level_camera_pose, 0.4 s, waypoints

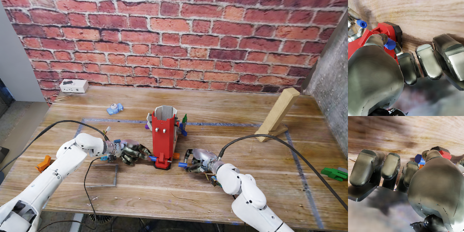R 46 828 484, -64 76 7, -19 -7 -98, 15, tips 3 -149 242, 3 -172 244, 12 -136 156, 36 -137 150, 50 -146 133. L -101 838 521, 83 32 -46, 7 76 64, 15, tips -38 158 225, -38 185 224, -16 150 130, 6 152 125, 21 163 111. Camera 880, 0 74 68, 100 0 0
R511707371436576507481493402015t500500500i500500500m500500500r500500500l500500500 L475710380583532454507576564015t500500500i500500500m500500500r500500500l500500500

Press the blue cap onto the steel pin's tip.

R508708374436576507481493402000 L475710380583531454507576564000
